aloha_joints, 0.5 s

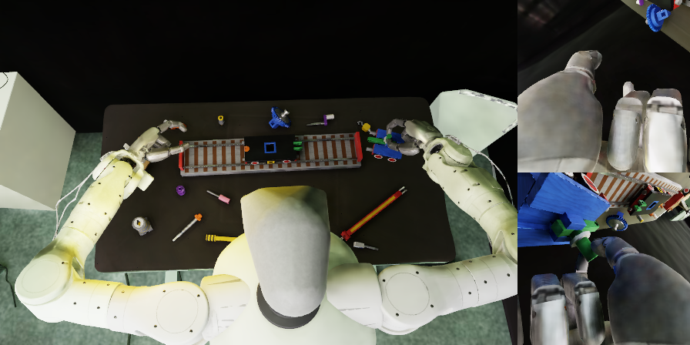R joints 87 -80 -17 91 -70 -6 7, 472 -364 172, 22 61 -76, -94 34 0, 12, tips -28 -86 195, -25 -103 195, -15 -76 100, 4 -80 92, 22 -87 79. L joints 87 -79 -12 97 -37 7 9, 474 252 254, 7 -94 -33, 94 18 -31, 49, tips -38 77 198, -38 136 197, -12 79 97, 5 80 91, 24 86 80. Camera 3 52 1301, 32 -1 -95, -7 -100 -1
[1.526, -1.380, -0.217, 1.695, -0.651, 0.125, 0.157, 0.52, -0.038, 0.077, 0.198, -0.038, 0.136, 0.197, -0.012, 0.079, 0.097, 0.005, 0.080, 0.091, 0.024, 0.086, 0.080, 1.517, -1.403, -0.304, 1.590, -1.214, -0.110, 0.114, 0.13, -0.028, -0.086, 0.195, -0.025, -0.103, 0.195, -0.015, -0.076, 0.100, 0.004, -0.080, 0.092, 0.022, -0.087, 0.079]

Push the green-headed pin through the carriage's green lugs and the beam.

[1.528, -1.368, -0.219, 1.681, -0.728, 0.152, 0.214, 0.50, -0.038, 0.076, 0.198, -0.038, 0.136, 0.197, -0.012, 0.079, 0.097, 0.005, 0.080, 0.091, 0.024, 0.086, 0.080, 1.532, -1.373, -0.294, 1.627, -1.229, -0.096, 0.084, 0.00, -0.028, -0.086, 0.195, -0.026, -0.104, 0.195, -0.015, -0.076, 0.100, 0.004, -0.080, 0.092, 0.022, -0.087, 0.079]
